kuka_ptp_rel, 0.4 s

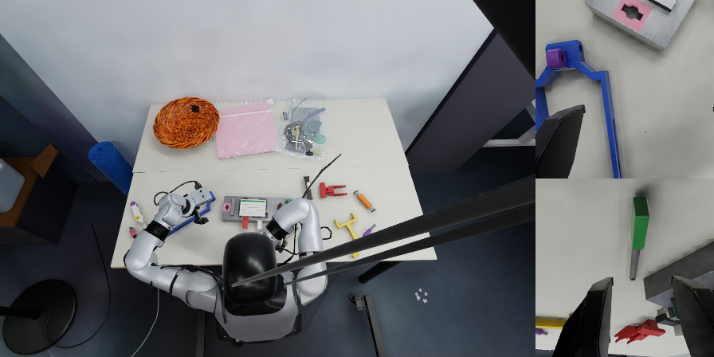R joints -112 -23 95 -37 74 91 15, 196 -80 69, 29 -30 -91, 78 63 4, 35. L joints -73 82 -53 -9 -38 50 -55, 295 195 124, 22 -35 -91, -90 -44 -5, 78. Camera -104 -33 1046, 49 -1 -87, -5 -100 -2

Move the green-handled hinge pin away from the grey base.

R: PTP_REL {A1 -3.41, A2 5.10, A3 3.46, A4 4.56, A5 1.90, A6 -4.09, A7 0.62}
R: GRIP(34.0)
L: PTP_REL {A1 8.56, A2 9.70, A3 2.66, A4 5.51, A5 -8.10, A6 -11.07, A7 0.40}
